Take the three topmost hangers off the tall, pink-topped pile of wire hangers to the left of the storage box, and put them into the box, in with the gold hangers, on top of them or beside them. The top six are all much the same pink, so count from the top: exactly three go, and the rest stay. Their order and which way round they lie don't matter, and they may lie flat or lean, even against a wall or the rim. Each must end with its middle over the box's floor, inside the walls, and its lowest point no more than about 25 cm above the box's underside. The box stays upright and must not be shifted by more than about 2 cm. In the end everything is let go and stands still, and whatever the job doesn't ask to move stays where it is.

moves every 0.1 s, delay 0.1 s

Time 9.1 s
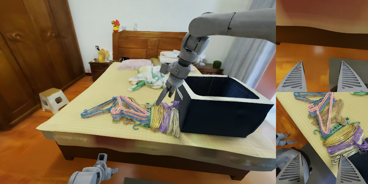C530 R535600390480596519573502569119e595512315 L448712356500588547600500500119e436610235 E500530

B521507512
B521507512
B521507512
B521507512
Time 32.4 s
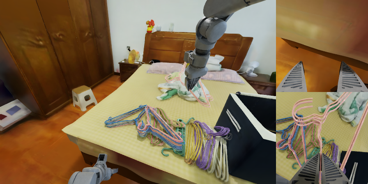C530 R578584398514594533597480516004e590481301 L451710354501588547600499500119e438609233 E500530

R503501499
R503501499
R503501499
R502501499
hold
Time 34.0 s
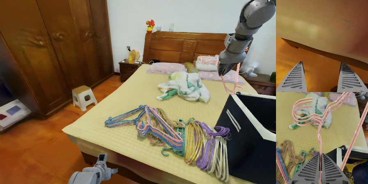C530 R633564408529586543593486466004e610496296 L451710354501588547600500500119e438609233 E500530

R618516435499530504496e526530484
R574516451499519503497e516519489
R529509478499507502497e507509494
R507503494
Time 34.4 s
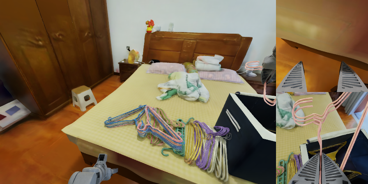C530 R673568387537587531576491436004e619506291 L451710354501588547600500499119e438609233 E500530

hold
R502500500
R502501500
R502501500
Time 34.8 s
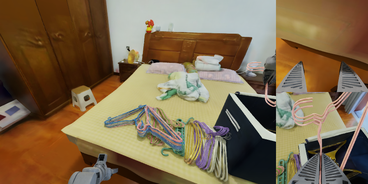C530 R673568387537588531576491436004e619506291 L451710354501588547600500500119e438609233 E500530

hold
hold
hold
R505501496501501500497e506500492
R516508486502504501497e513502481
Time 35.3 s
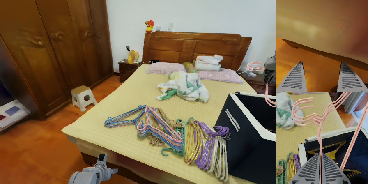C530 R674569386538588531576490436004e621507289 L451710353501588547600500500119e438609233 E500530

R526518473503507504496e521505469
R525533464503509508496e524510460
R513550461504510512497e525517453
R495564464505509515496e523525451
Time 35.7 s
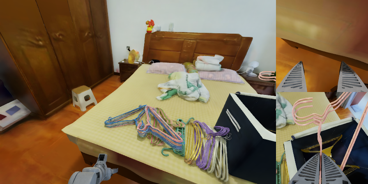C530 R684584371534590527568496427004e628512276 L451710354501588547600500500119e438609233 E500530

R474570472505507518496e517531455
R457566484505504519496e510532465
R453554492504502516496e505528474
R463532499503501510497e502519484
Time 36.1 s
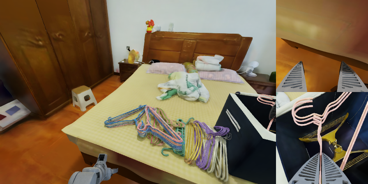C530 R672612360515595528562513422004e634521262 L451710354501588547600500500119e438609233 E500530

R481509505503501505497e500508494
R493499505
R497498503
R497499502
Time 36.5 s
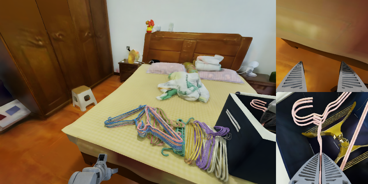C530 R667614361512595530561517422004e634525258 L451710354501588547600500500119e438609233 E500530

R497500502
R498500502
hold
hold
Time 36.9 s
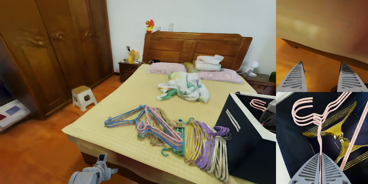C530 R667615361512595530561517422004e634525258 L451710354501588547600500500119e438609233 E500530

R500500500e500499501
R503504500499501500496e500499504
R506508500499502501496e499499508
R510518496497504501496e499500510
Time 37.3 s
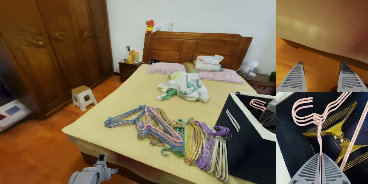C530 R667615361511595530560518422004e634525259 L451710354501588547600500500119e438609233 E500530

R512523496497505501497e499501513
R512529496496505501496e498504515
R512533496496505502496e497507518
R510540494496505502496e497510518
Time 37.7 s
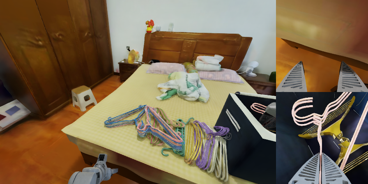C530 R671624363510596527553518417004e633526266 L451710354501588547600500500119e438609233 E500530

R507543494495504501496e496514518
R504543497496504501497e495517518
R501547494496504502497e495520516
R500546493497504502496e495521513
